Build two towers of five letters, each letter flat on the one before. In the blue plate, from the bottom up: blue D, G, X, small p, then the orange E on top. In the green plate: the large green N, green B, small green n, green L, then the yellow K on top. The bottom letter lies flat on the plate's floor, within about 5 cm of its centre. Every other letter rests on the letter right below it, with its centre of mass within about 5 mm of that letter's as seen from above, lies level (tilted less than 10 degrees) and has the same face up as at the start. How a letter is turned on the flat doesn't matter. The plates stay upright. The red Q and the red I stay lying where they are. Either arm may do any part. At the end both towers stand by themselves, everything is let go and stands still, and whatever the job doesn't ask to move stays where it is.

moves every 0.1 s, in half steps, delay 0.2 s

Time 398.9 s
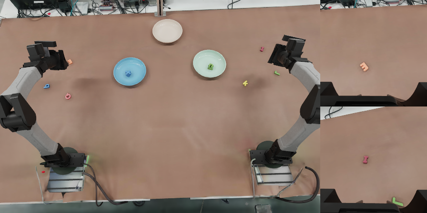C568 R663731407523567571594504465046 L358726397500569572600499501049

R549562457491524504500 L389504408496480500500
R530556475496516503500 L412518416496484500500
R524540495503512499500 L429528430497488501500
R523522508505512498500 L455532454503494502500
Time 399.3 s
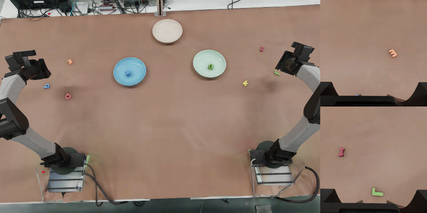C568 R671739399529572563590503456046 L337731382490573568599498516049

R523516508505510498500 L471528474509496505500
R522512505503510499500 L484514496512500507500
R521512503503510499500 L490504510514502508500
R521512500500510500500 L489488519514502508500
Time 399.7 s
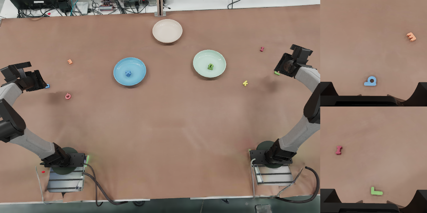C568 R671740400529571564589503455046 L332741373489577563598497521049

R521514500500510500500 L490482517512502507500
R517514498498508499500 L493484512509500505500
R512508500 L495488509507500504500
R506500501 L497490505
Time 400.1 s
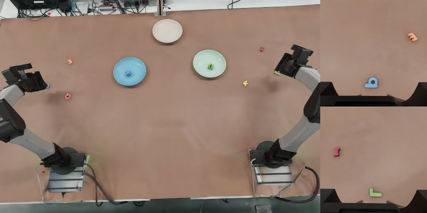C568 R673742400531571563588503453046 L331741374487574567598498520049

R501496503 L498490503
R501494503 L499490502
R501496503 L498490503
R499496502 L499490502
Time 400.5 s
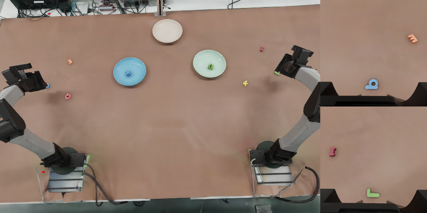C568 R674743400532571563587503452046 L331741375487573567598499520049

R499496502 L499490502
R499496502 L498492499
R499496502 L498492499
R499496502 L500492500
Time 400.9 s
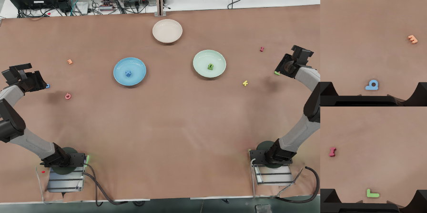C568 R674743400532571563587503452046 L331741375487572568598499520049

R499496502 L500492500
R499496502 L500494500
R499496502
R501496503
hold
